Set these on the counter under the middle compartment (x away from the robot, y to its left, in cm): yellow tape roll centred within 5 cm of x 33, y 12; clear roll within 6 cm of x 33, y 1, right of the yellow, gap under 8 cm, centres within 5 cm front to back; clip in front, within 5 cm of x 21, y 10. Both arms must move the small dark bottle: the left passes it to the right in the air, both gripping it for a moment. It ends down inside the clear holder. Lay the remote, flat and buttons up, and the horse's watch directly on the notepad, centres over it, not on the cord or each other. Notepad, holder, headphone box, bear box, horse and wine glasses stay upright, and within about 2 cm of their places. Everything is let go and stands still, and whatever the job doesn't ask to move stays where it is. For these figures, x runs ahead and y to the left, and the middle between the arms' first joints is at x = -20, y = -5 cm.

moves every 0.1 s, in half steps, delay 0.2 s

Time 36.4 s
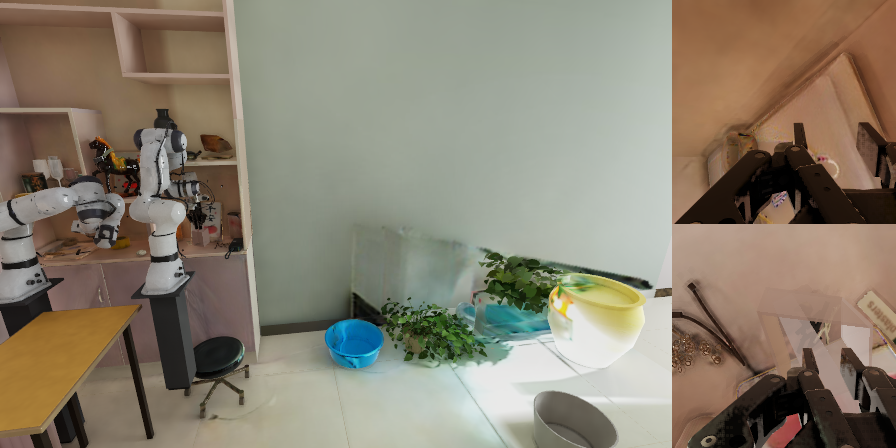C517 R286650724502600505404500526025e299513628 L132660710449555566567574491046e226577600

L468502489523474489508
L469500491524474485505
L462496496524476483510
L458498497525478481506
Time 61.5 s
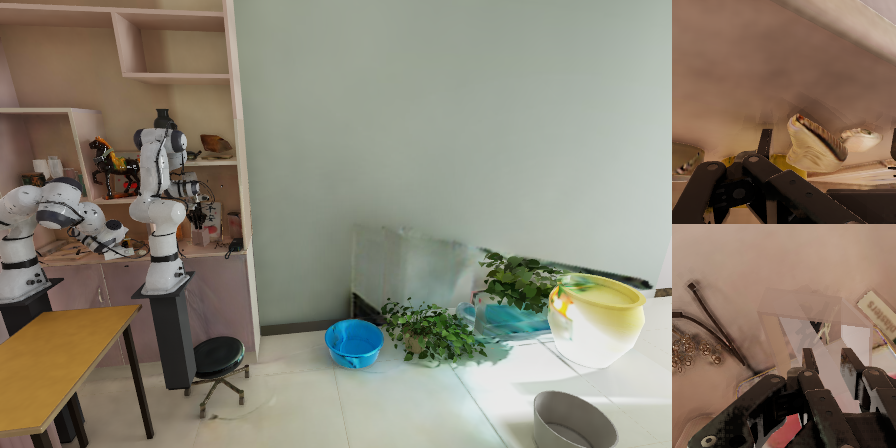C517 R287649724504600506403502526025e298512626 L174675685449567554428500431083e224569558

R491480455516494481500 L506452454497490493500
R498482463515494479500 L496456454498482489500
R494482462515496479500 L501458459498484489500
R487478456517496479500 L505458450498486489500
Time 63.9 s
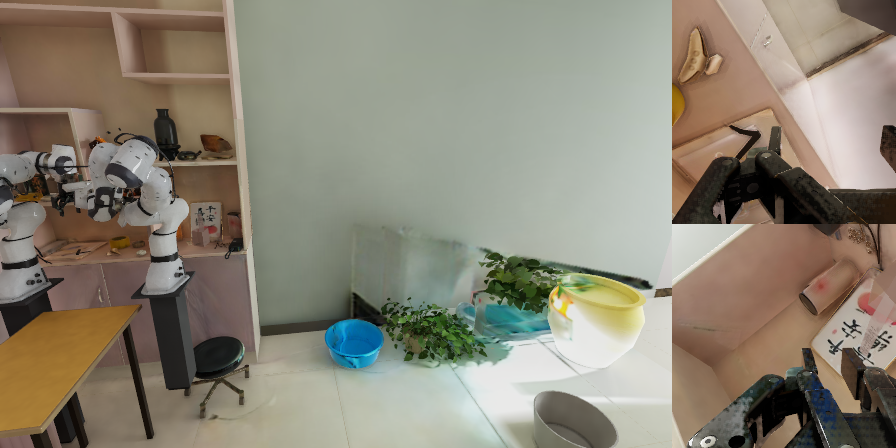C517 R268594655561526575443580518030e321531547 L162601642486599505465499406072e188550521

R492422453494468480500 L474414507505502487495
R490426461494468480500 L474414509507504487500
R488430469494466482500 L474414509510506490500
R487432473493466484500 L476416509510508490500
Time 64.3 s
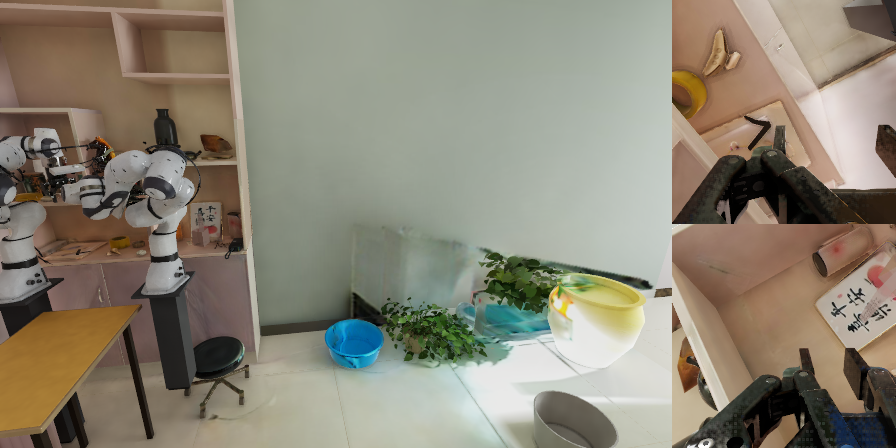C517 R265578644545521587454589503030e346542553 L157583643496599509463507407065e187545524

R486434481493464486500 L479416512514508493500
R485436486495464487500 L477416513514510493500
R478440495495464487500 L475416513516512493495
R476442499497464487500 L477416513518514494495
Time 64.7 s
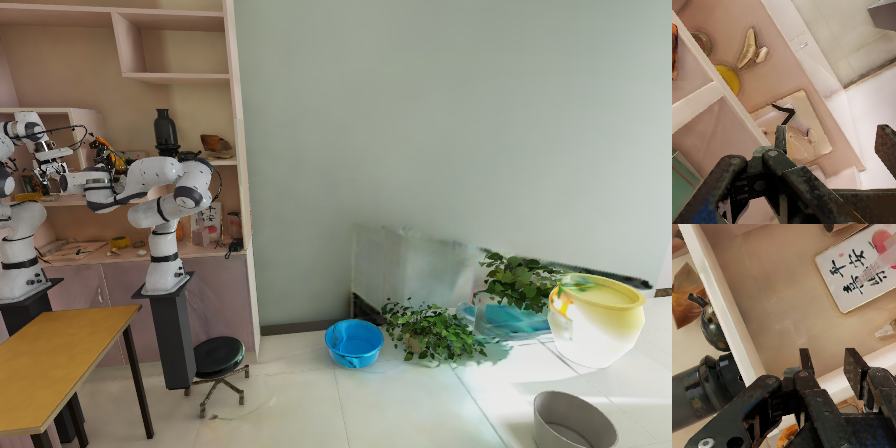C517 R261564639523521595464593488030e363552565 L153565645503598520458520411065e184541525

R470444508496462489500e543530583 L479416514519516496500
R467446511498462491500e538528590 L481416514521518498500
R456448523498460491500 L480420518521518498500
R449448530502460492500 L480422518521520498500
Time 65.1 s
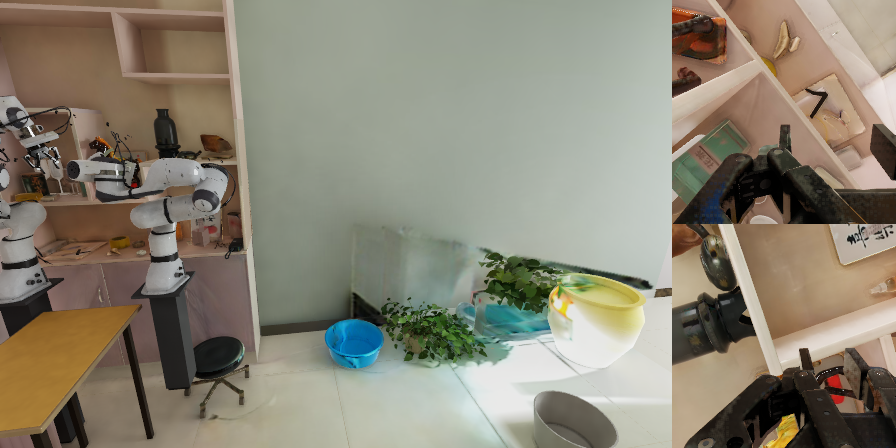C517 R253551640494522597478595477030e373560581 L148545648510593535448535422060e179537525

R445456537504470493500 L486438515518518500500
R445468537506478493500e495478534 L489452512516514501500
R441472536505480495500e489464530 L491460512514514503500
R462480525503486497500 L494476511508508502500
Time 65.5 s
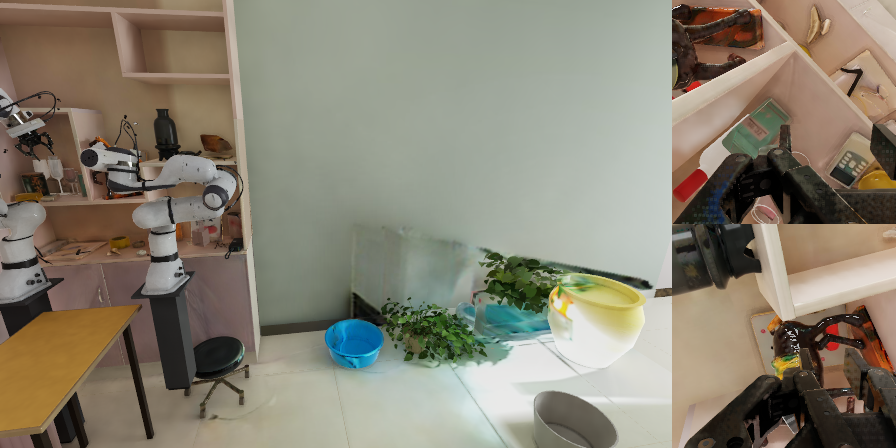C517 R243543646477520595486596476030e375561592 L145533649514588545439543433060e174535524

R464486523505492497500 L494476511506508499500
R451488526507494495500 L494472511510512502500
R432486541507494495500 L492458510514514501500
R454486531505496497500 L494474507508510500500
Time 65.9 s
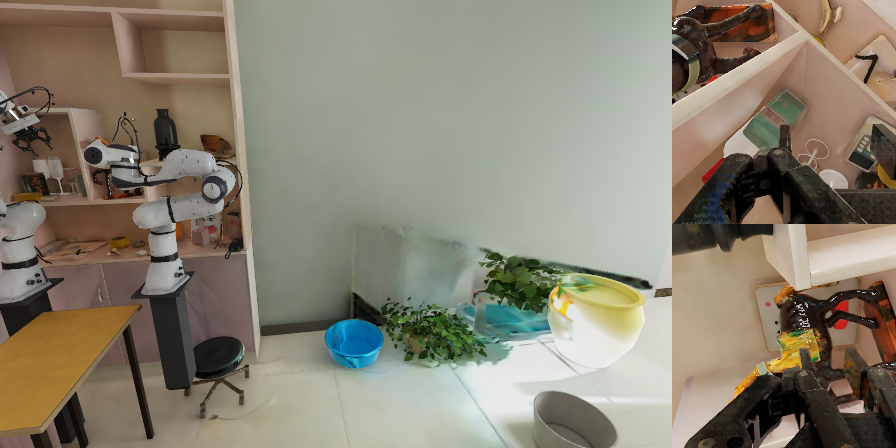C517 R234540651469517593491597479030e372553594 L144527651517585550434547442060e171534524

R458490524507500497500 L494478511508510502500
R450494524509502496500 L493474515509512504500
R431496536510504494500 L493464513514514503500
R449494526505504495500 L496478509508510502500
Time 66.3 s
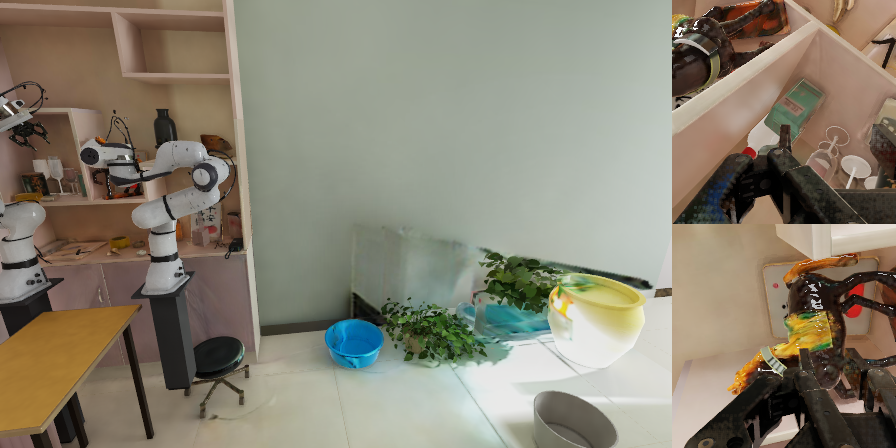C517 R224538657468513594494599484030e364541593 L143521652519582554428550451060e167533524

R457494521507508495500 L494480509508510502500
R449498520510510494500 L494476511509512504500
R429502528512514492500 L492468510512514503500
R447498519507510495500 L496480509508510502500
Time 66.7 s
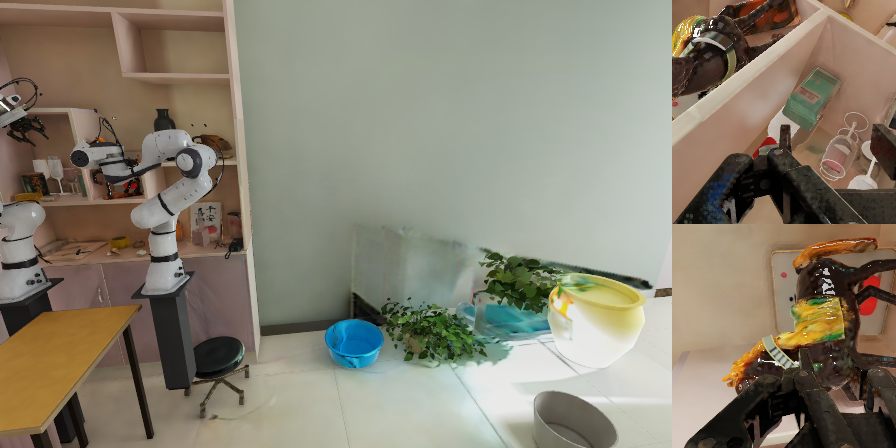C517 R211538663474508596499600491030e349525591 L141514653523578559423551462060e164532523

R456494513508512493500 L496480509508510502500
R452500514510516490500e404458489 L494476511509512504500
R426506521513522488500e362446493 L494470511511516504500
R444504514507514495500 L496482509507510504500
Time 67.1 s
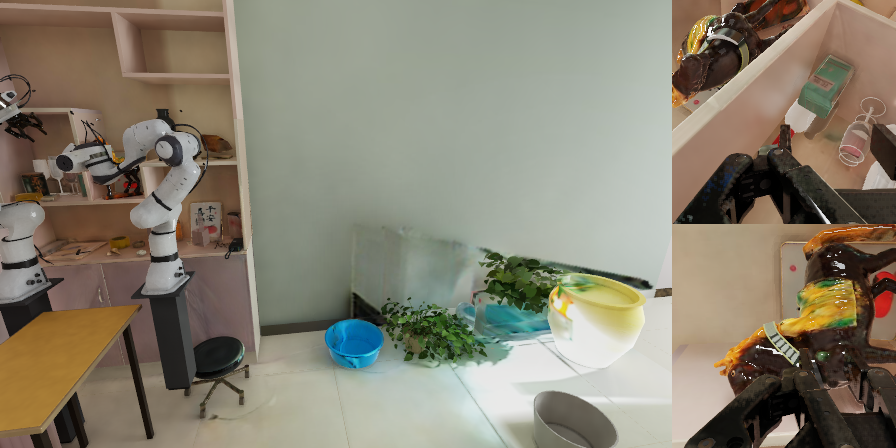C517 R202538665482504598503600497030e332516590 L141510653526575561420552471060e160532523

R456498507505516495500 L496480509507510504500
R460498504508518491500 L494478509509514506500
R441510508508522490500 L494474511509514504500
R455508509504514493500 L496486509506510501500
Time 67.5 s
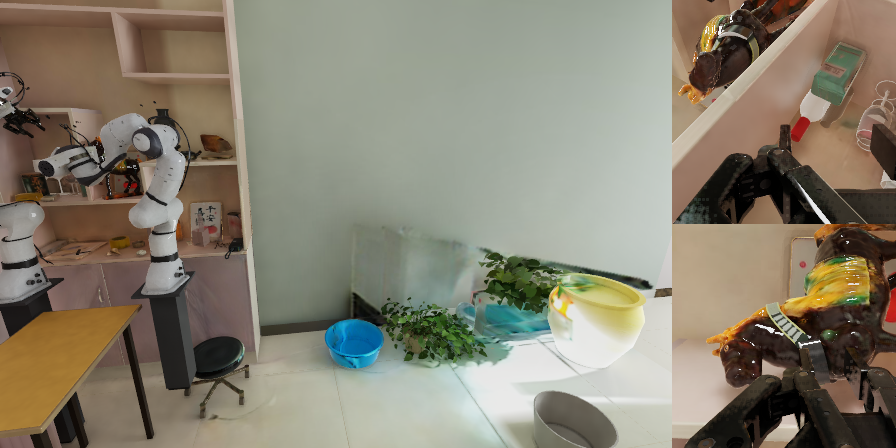C517 R189540668496498600510599503030e310509591 L139505654530571564415550484060e156530524

R476494505503512495500 L498488508506508501500
R482494500503510495500 L499488506505508503500
R473508502503512495500 L498486508505506503500
R474508505503510495500 L496490509503506503500
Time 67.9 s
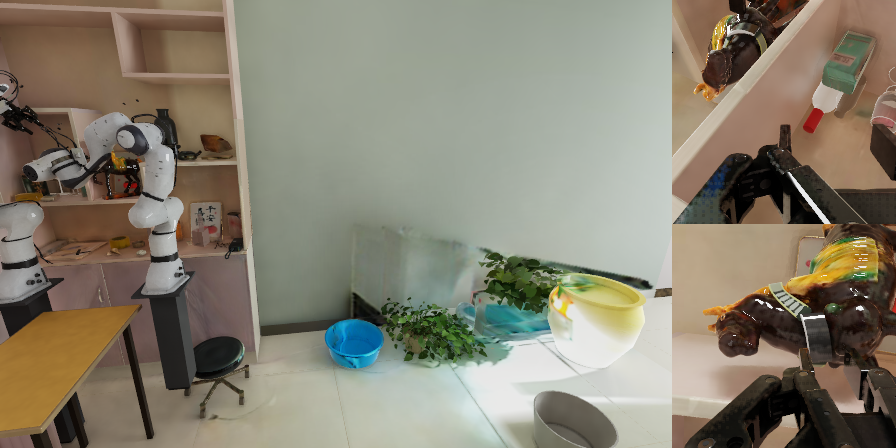C517 R184540669503495600514599504030e296508594 L139502655532569565414549490060e153530524

R485498503503508497500 L496492509504504501500
R488498499503508497500 L496494507504504501500
R487500501501508496500 L499494506
R485502501501506496500 L501494506502504502500
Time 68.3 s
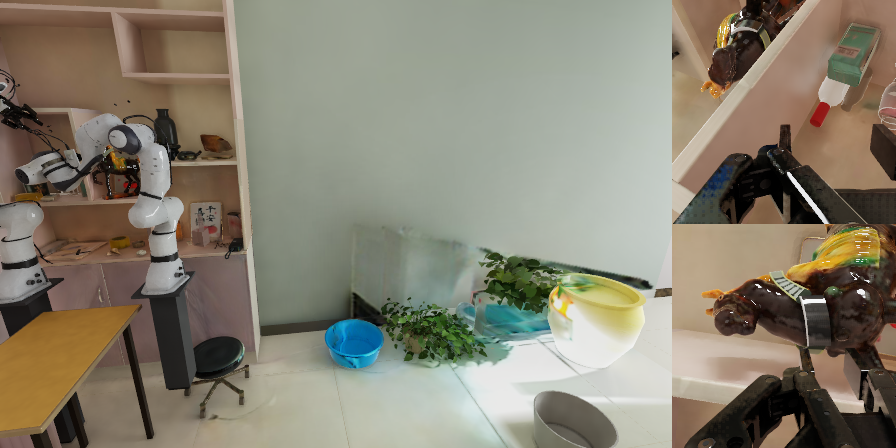C517 R180541670509493599516598506030e288508596 L138500655534568565413549495060e152529525

R485500501501506496500 L499494506503504503500
R492500500 L499496506
R496500501 L499500506
L501500504
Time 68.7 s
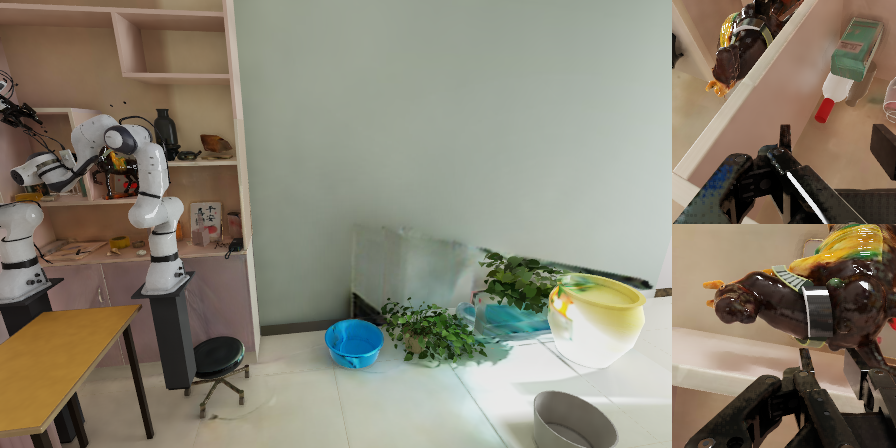C517 R177541670512492599519598506030e283509597 L138499656534567566412547498060e151529525

L501500504
L501500504
L501500504
hold
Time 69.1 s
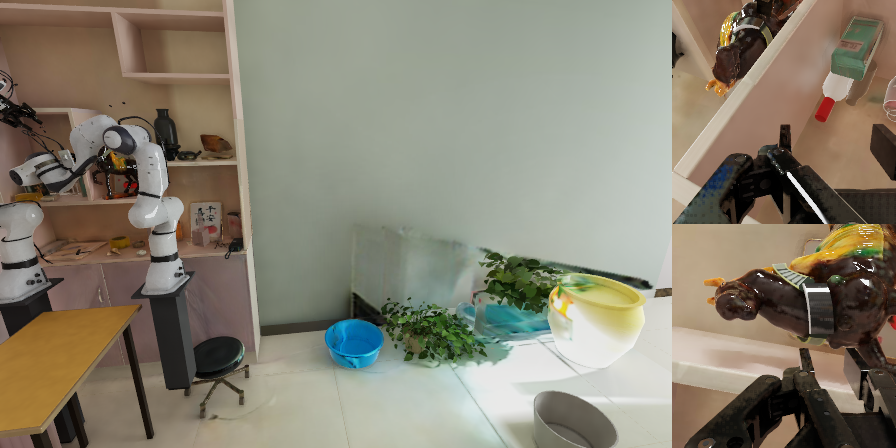C517 R177541670512492599519598506030e282509598 L138499656534567566412547498060e151529525

hold
hold
hold
R503500513
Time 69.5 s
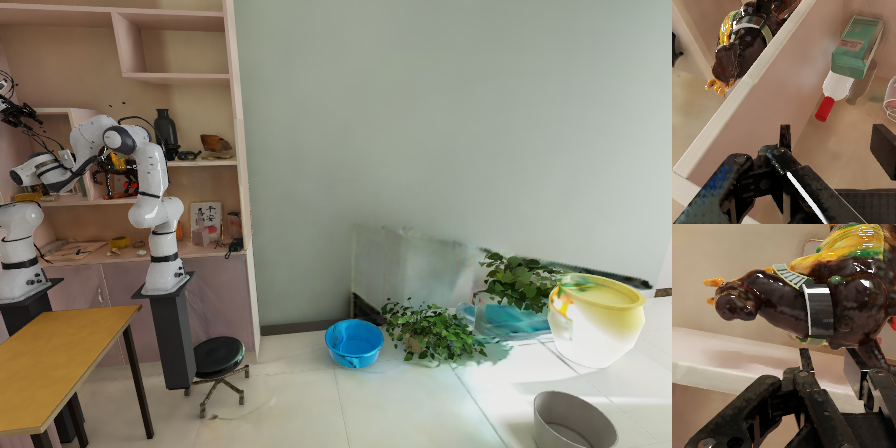C517 R177541670512492599519598506030e282509598 L138499656534567566412547498060e151529525

R504500528
R503500525
R501500523
R502500517
R503500523
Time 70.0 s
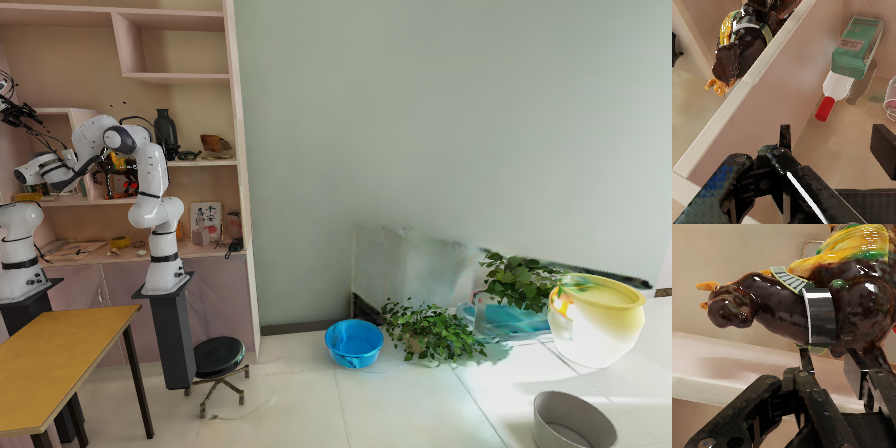C517 R178541674513492599519598505030e283509598 L138499656534567566412547498060e151529525

R499500514
R498500510
R500500510
R501498516
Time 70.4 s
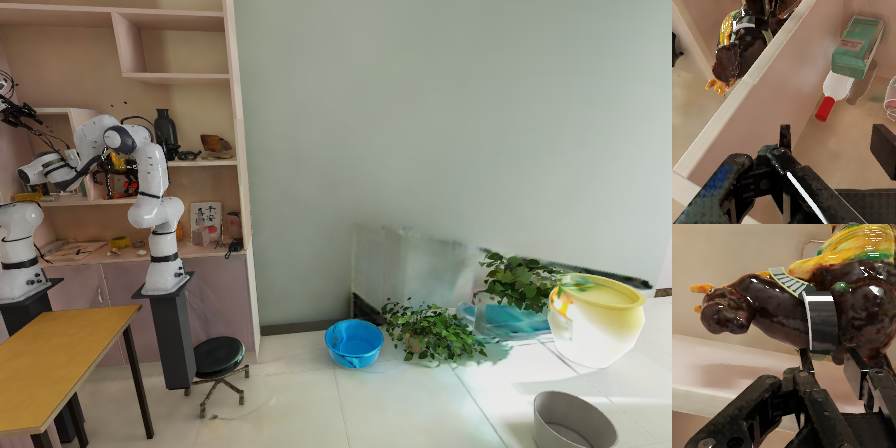C517 R178541677513492599519598505030e283509599 L138499656534567566412547498060e151529525

R499496516
R499492514
R498494508502498500475
R499498506500500500475
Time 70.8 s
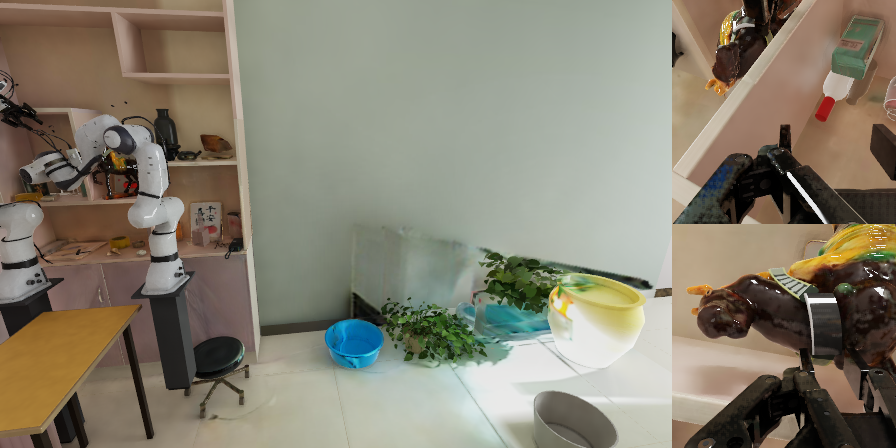C517 R179540680513492599519598505030e283509599 L138499656534567566412547498060e151529525

R500502502500500500478
R498502502500500502484
R498502502500500500484
R498502502500500500484
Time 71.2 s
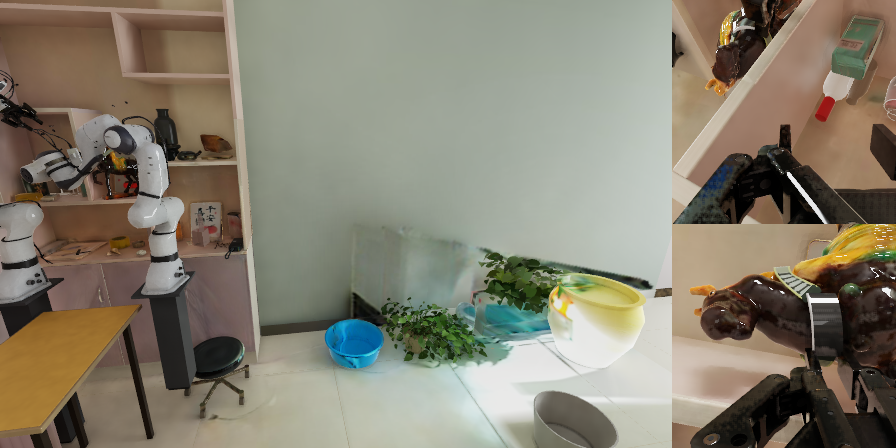C517 R179540681513492599519598506021e284509599 L138499656534567566412547498060e151529525

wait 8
R501494496500496510490
R499486494500494518490
R503478495498494518490
R507474497499496514490
R509474498500494510490
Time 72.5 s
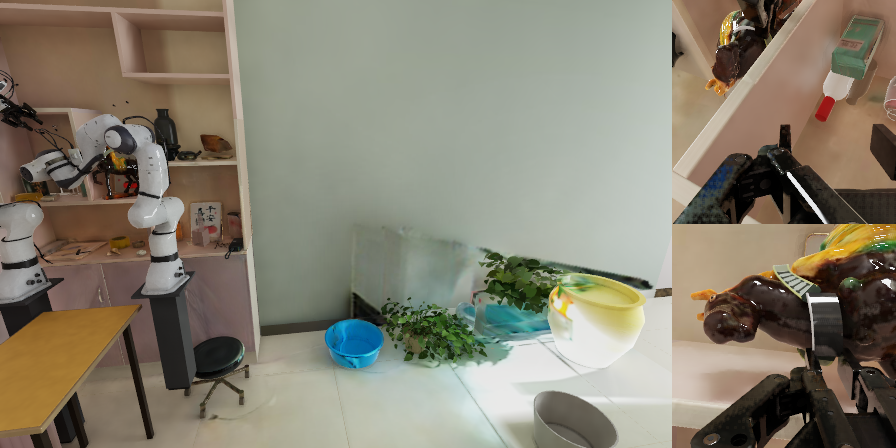C517 R178538680510493599508599506021e285509598 L138499656534567566412547498060e151529525

R511476498500492508490
R515478499502486500490
R518476500503482495490
R520482500509478486490
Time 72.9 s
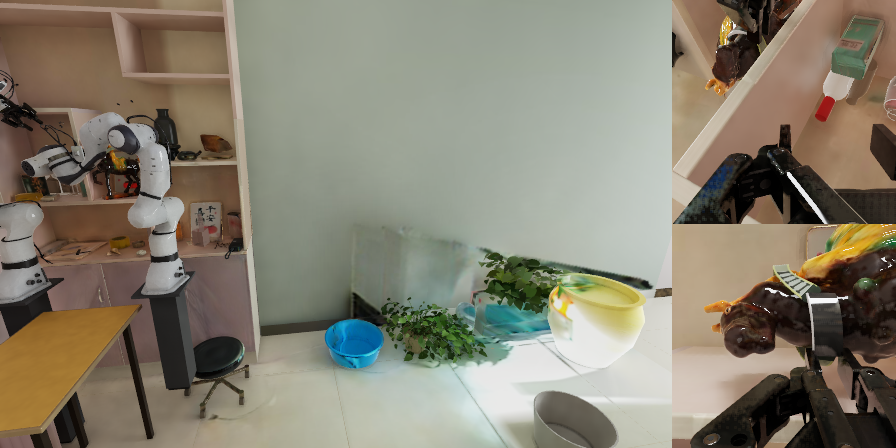C517 R179534680502494600503600506021e294508596 L138499656534567566412547498060e151529525

R520484502515476479490
R516490501524476476490
R516490501527478477490
R511490498529480480490
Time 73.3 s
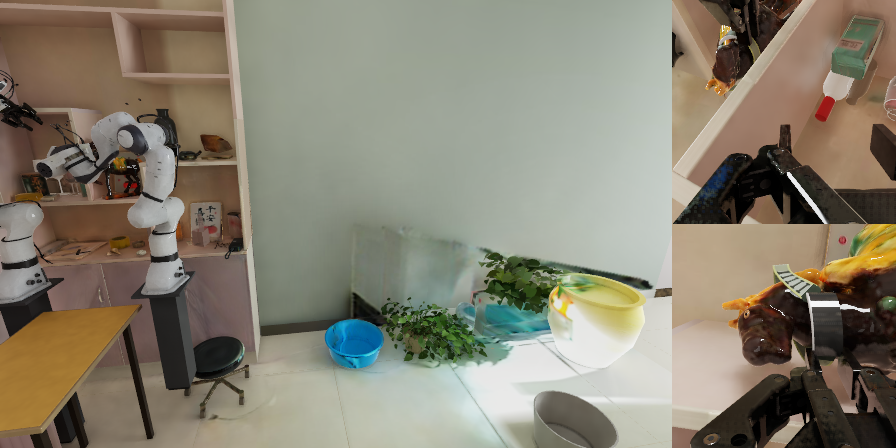C517 R182532680486486598514598516021e303508593 L138499656534567566412547498060e151529525

R509492496530480482490
R508490493534480485490
R508494490536482487490
R508492481535484491490
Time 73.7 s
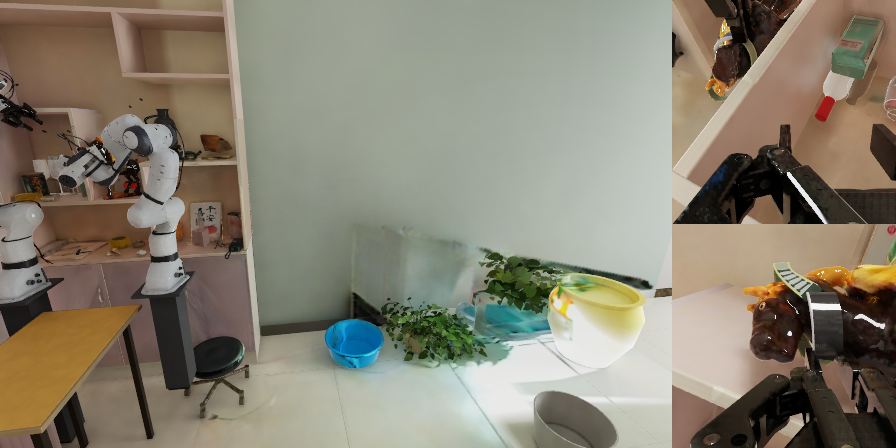C517 R183531679469469590523589539021e310509590 L138499656534567566412547498060e151529525

R508488473536484494490
R509488467529488498490
R510488465520492500490
R505488456512498501490
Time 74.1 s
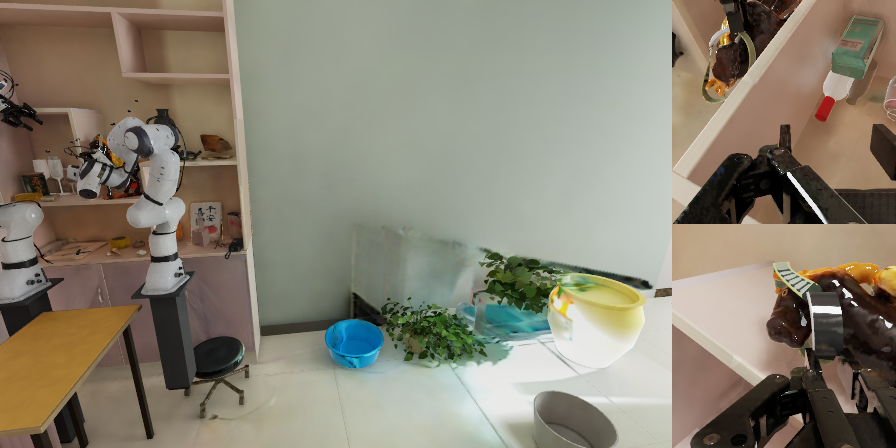C517 R184531675457452577522577560021e313509589 L138499656534567566412547498060e151529525

R507490457506500501490
R510494463
R508492471
R509492479
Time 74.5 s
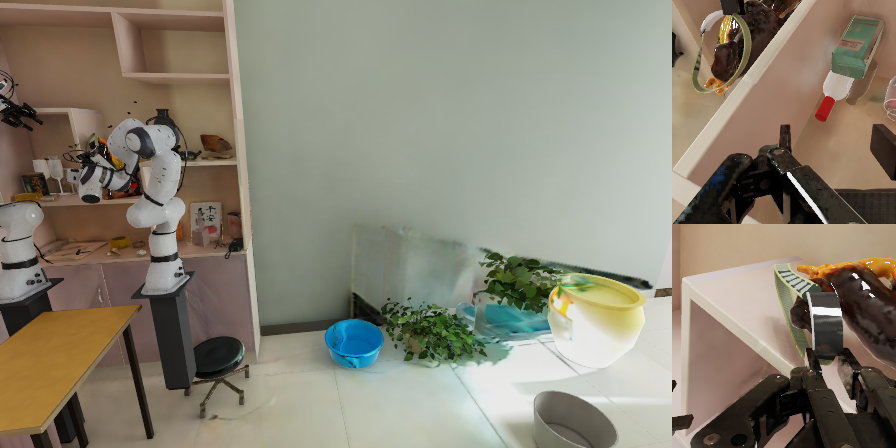C517 R184531667456449574520575563021e315510587 L138499656534567566412547498060e151529525

R508492481e508504483
R508492481e508504483
R506494481
R506494483
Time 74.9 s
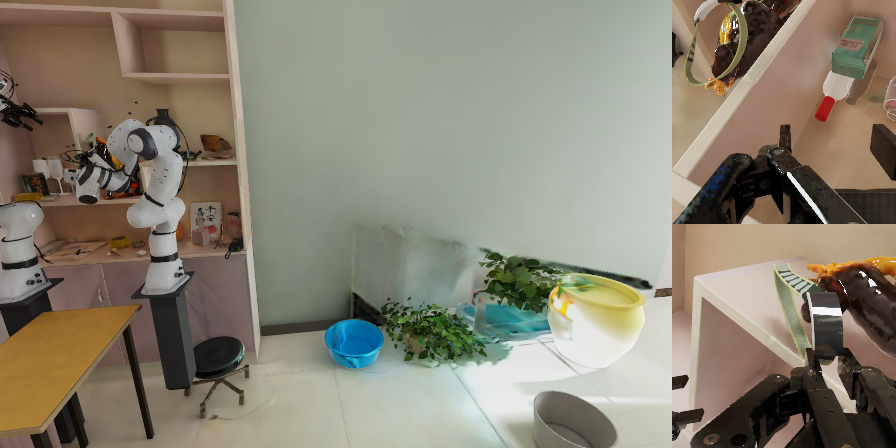C517 R185530664456449574520575563021e317510586 L138499656534567566412547498060e151529525

R507492485
R506492491
R507492495
R505494497
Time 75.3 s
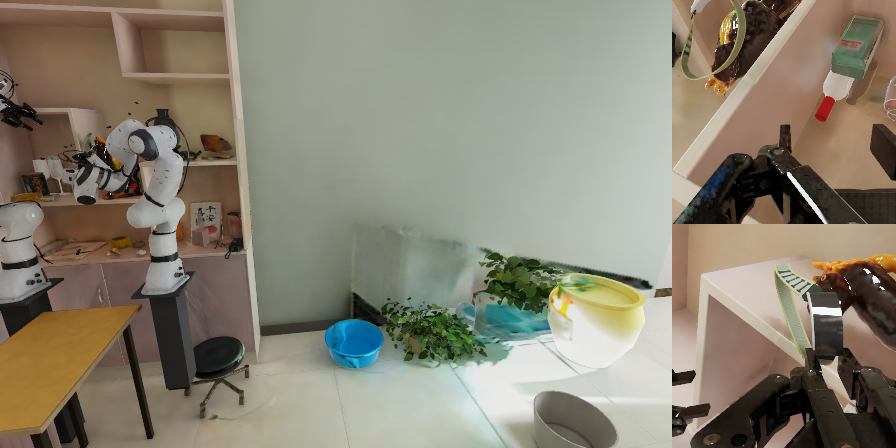C517 R185530662456449574520575563021e317511584 L138499656534567566412547498060e151529525

R505494497
R505494497
R505492497
R503496497
hold
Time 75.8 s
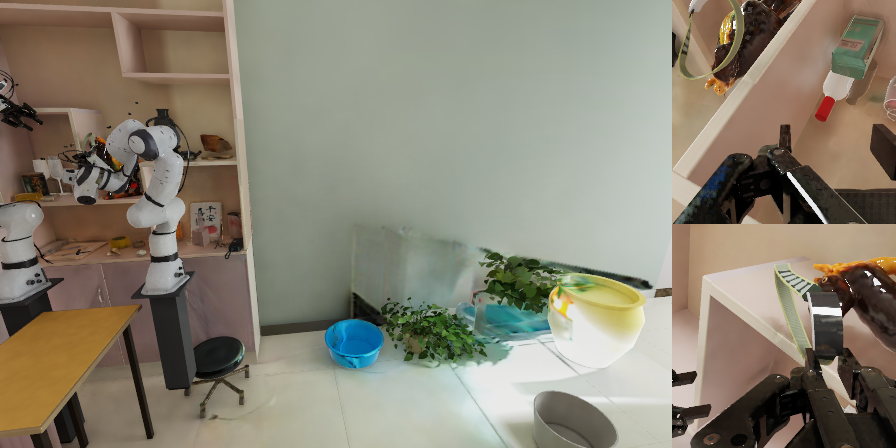C517 R185530662457449574520574564021e318511584 L138499656534567566412547498060e151529525

hold
hold
hold
hold
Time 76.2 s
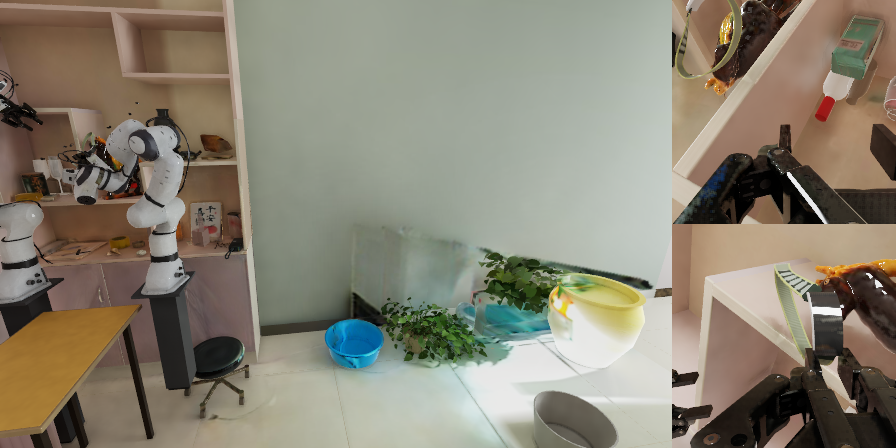C517 R185530661456449574521574564021e321512583 L138499656534567566412547498060e151529525

R495516476498488489490
R488532452496476479490
R492542441491470477490
R495544450488472481490
R485554454481474484490
R487556458477476485490
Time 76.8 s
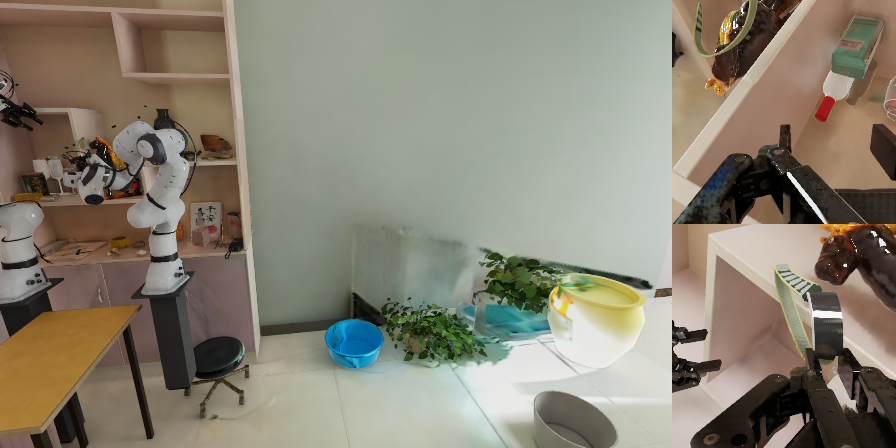C517 R183540650435462566519576562021e329515582 L138499656534567566412547498060e151529525

R488558463470480487490
R488560469468482489490
R485566474468484489490e504500511
R485566476465484490490e495496513
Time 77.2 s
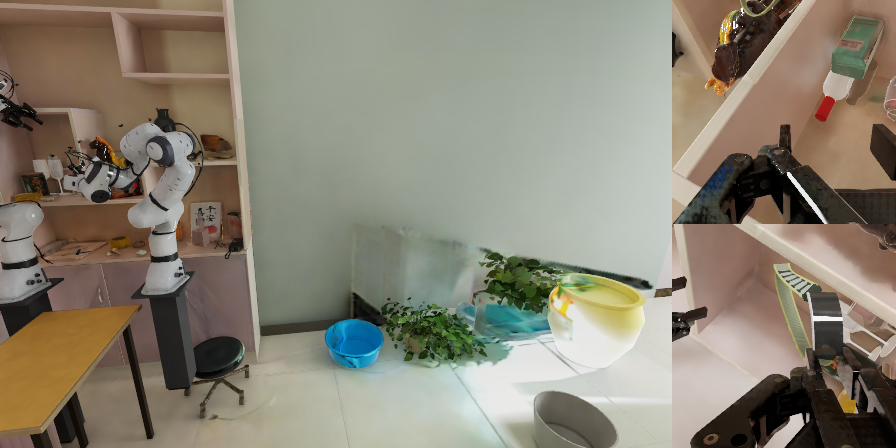C517 R180551643424480562519585550021e334517584 L138499656534567566412547498060e151529525

R481566482463486490490
R481566484463488490490
R478568487463490490490
R478570489465490490490
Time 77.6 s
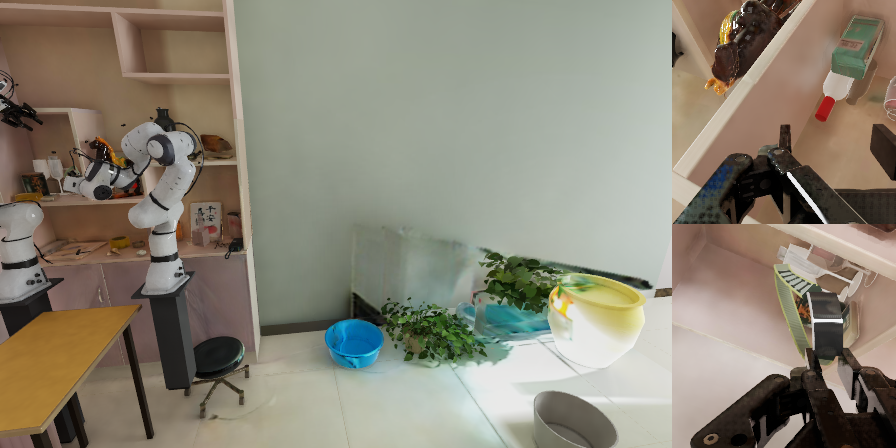C517 R177566638417504556521594525021e331515588 L138499656534567566412547498060e151529525

R475568495465492490490
R472568496467492491490
R471566500469494491490
R471568502469494491490
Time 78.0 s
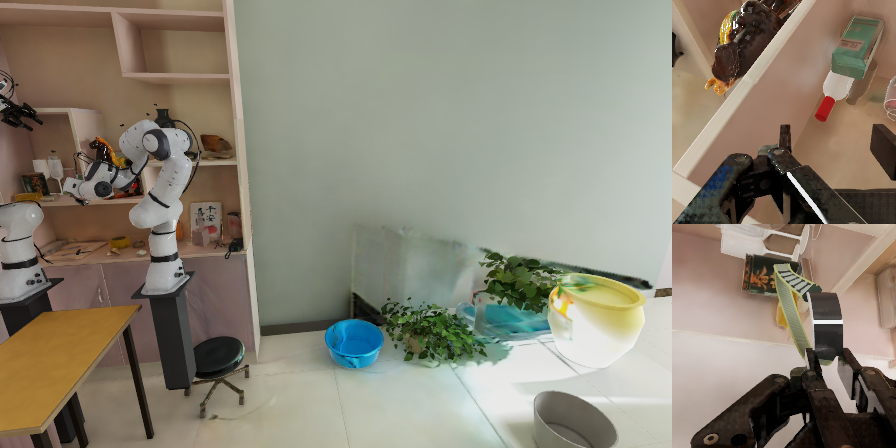C517 R172581636416522549527596503021e322511594 L138499656534567566412547498060e151529525

R470566508471496492490
R467566509473496490490
R467564511475498491490
R464562513478500489490
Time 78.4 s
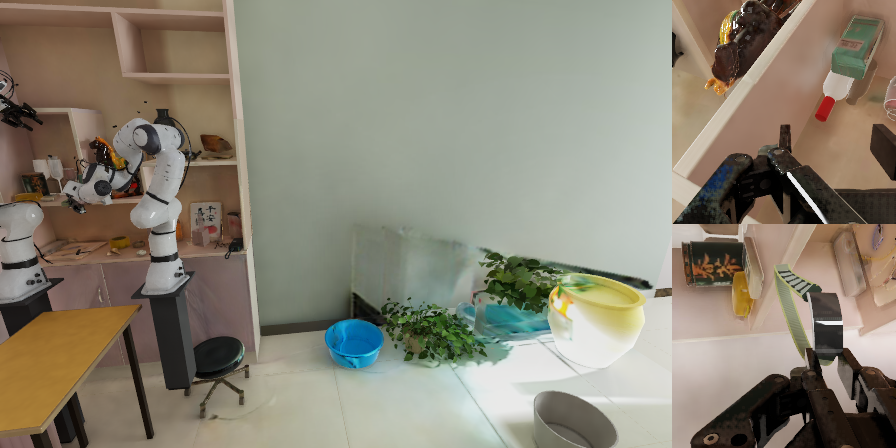C517 R167595638417537541533593484021e309508600 L138499656534567566412547498060e151529525

R463562519482502490490
R463562519482502490490
R463560521486502491490
R460556524488504489490
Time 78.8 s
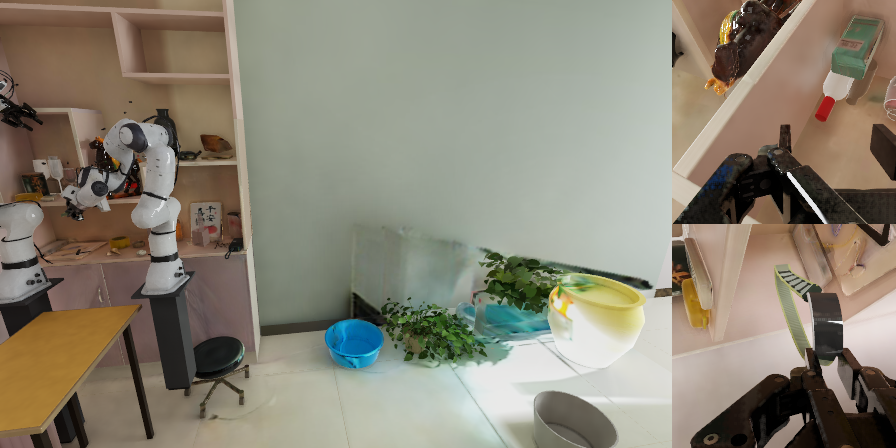C517 R161606641420547537538588472021e295508604 L138499656534567566412547498060e151529525

R460556526490506490490
R459556528492508490490
R458552532494510489490
R460550534496510489490
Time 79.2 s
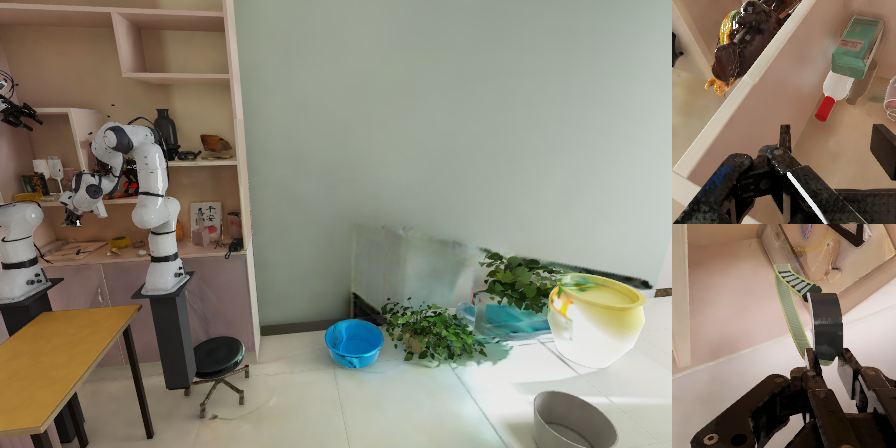C517 R152619647426556537543582463021e276511606 L138499656534567566412547498060e151529525

R457548536499510487490
R459546538502512490490
R457544538503514488490
R457544540504514489490
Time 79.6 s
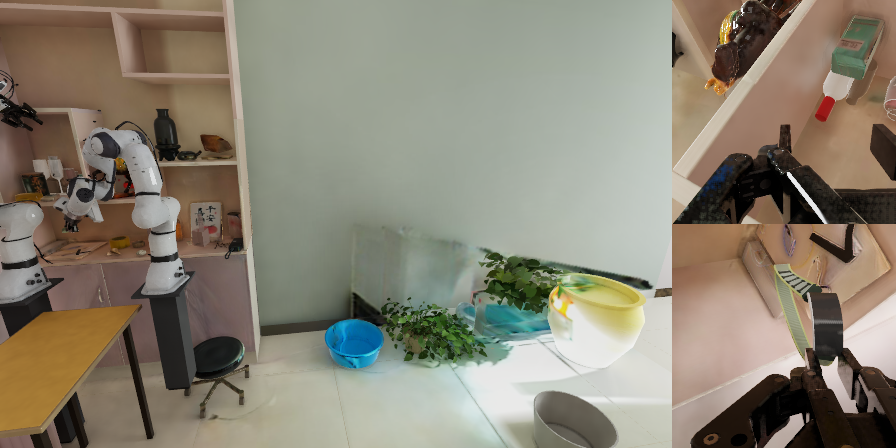C517 R144628653432561542546579459021e263517607 L138499656534567566412547498060e151529525

R454542541506514489490
R456540542508514491490
R456538544510516492490
R457536546510518492490
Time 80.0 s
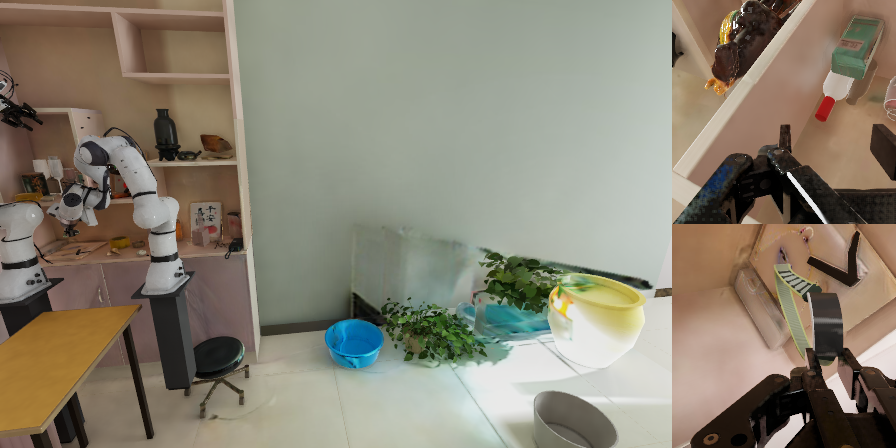C517 R134637662443563552546578457021e249526606 L138499656534567566412547498060e151529525

R455536546510518492490
R455534546510518492490
R455532548511518494490
R455532548511518494490
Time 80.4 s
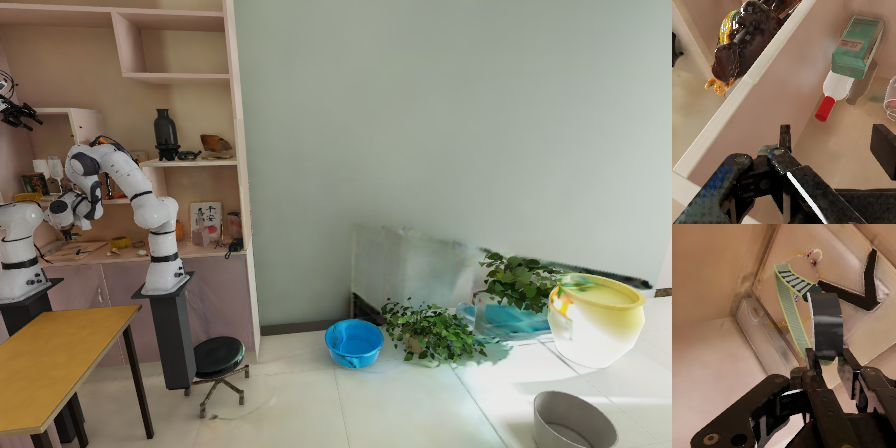C517 R127644671452562562544578456021e240534605 L138499656534567566412547498060e151529525

R456532550511518496490
R456532552509518498490
R454530551508518500490
R456532552506518501490
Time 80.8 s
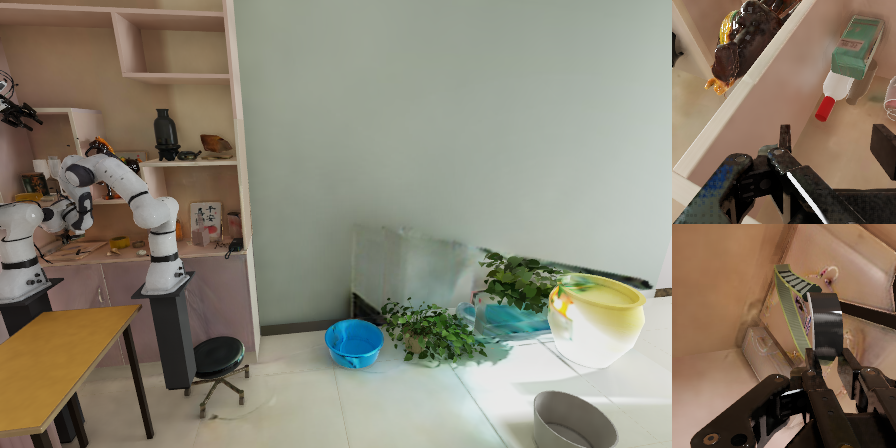C517 R119650681463558573540580456021e231546607 L138499656534567566412547498060e151529525

R456532552503518505490
R458530552501516504490
R460530551498514508490
R466528542496510509490
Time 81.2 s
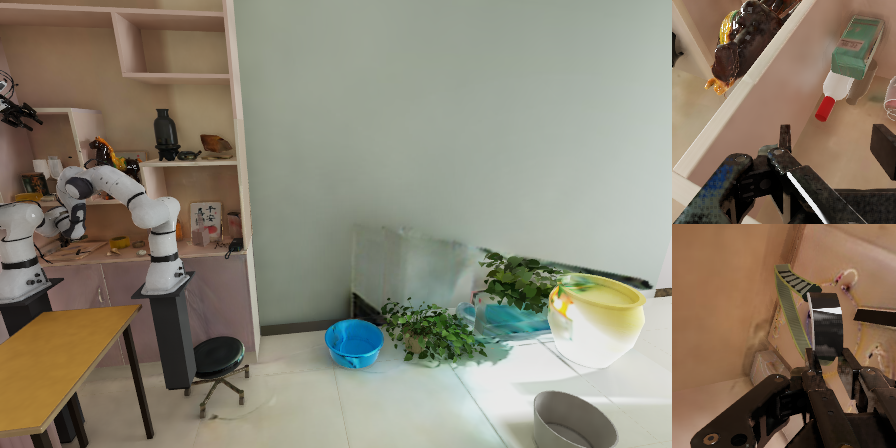C517 R110658693472555578530583452021e224562613 L138499656534567566412547498060e151529525

R474526533496508507490
R480518526497506505490
R484512517497504503490
R489512512497502503490
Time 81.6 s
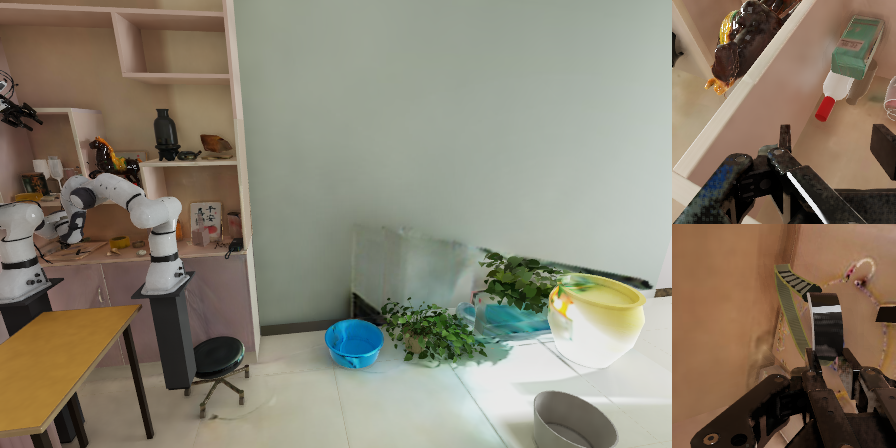C517 R106662699474556578523582448021e222571618 L138499656534567566412547498060e151529525

R494514511497502503490
R492514509
R492514507500500502490
R493510505500500502490
